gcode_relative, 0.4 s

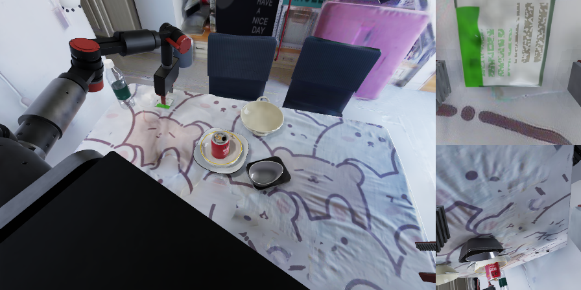R 396 -301 163, -22 57 -79, -96 2 29, 70. L 560 620 43, -6 19 -98, 95 31 0, 70. Base. Head 34 54. Camera 98 35 665, 48 33 -81, 56 -83 0

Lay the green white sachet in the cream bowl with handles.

T2 G91 G1 X0.7 Y-1.9 Z-5.0 A0.0 B-0.2 C0.0 S70.0
